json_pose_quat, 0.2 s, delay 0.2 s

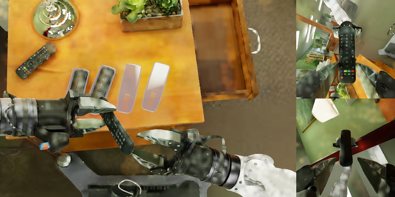R 266 9 318, 25 93 26, -43 35 -83, 64. L 340 83 314, 10 -90 -43, -42 35 -84, 42. Camera 142 -6 1099, 29 -1 -96, -2 -100 0
{"right": {"position": [0.266, 0.009, 0.318], "rotation": [0.787, -0.561, 0.236, 0.105], "gripper": 0.064}, "left": {"position": [0.340, 0.083, 0.314], "rotation": [0.072, 0.207, -0.820, 0.529], "gripper": 0.042}}

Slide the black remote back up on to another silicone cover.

{"right": {"position": [0.272, 0.032, 0.327], "rotation": [0.788, -0.560, 0.235, 0.107], "gripper": 0.024}, "left": {"rotation": [0.071, 0.207, -0.820, 0.529], "gripper": 0.000}}
